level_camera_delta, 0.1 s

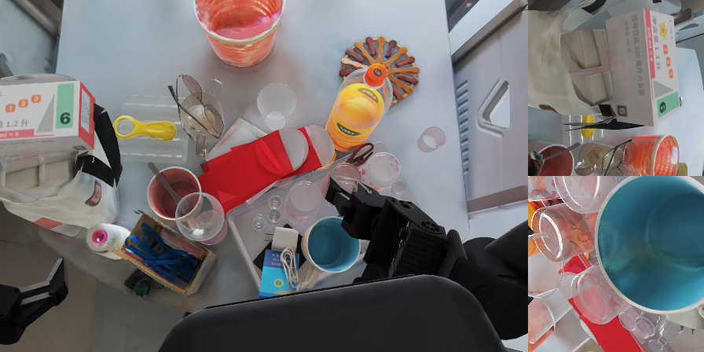R 135 747 157, -27 76 59, -93 -37 4, 42. L -326 641 46, 9 60 80, 99 0 -11, 107. Camera 898, 0 97 23, 100 0 0

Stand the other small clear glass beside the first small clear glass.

R509487504495507508489
